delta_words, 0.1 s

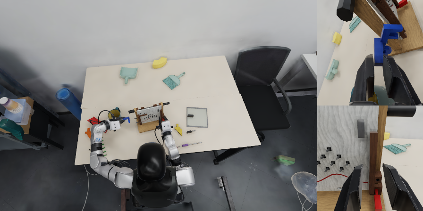R 1 976 450, -24 6 97, 97 0 24, 27. L -234 963 436, 73 41 55, 19 65 -74, 12. Camera 1110, -2 88 48, 100 2 0

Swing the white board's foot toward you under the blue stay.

R left 3 down 3 away 13 cw 1 open 1 L right 6 down 14 away 5 tipaway 0 close 12
